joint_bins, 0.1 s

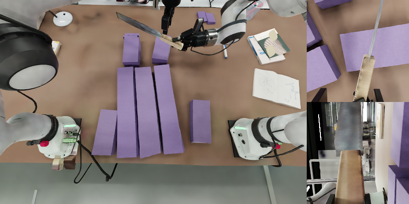R joints 15 36 2 -118 96 94 -63, 464 -99 177, -16 99 -2, 1 -1 -100, 35. L joints -69 44 28 -62 -19 100 -115, 467 -49 266, 0 0 -100, 95 -31 0, 56. Camera -29 15 695, 28 -1 -96, 1 -100 1

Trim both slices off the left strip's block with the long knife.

128 128 128 128 128 128 128 1 128 128 128 128 128 128 128 162
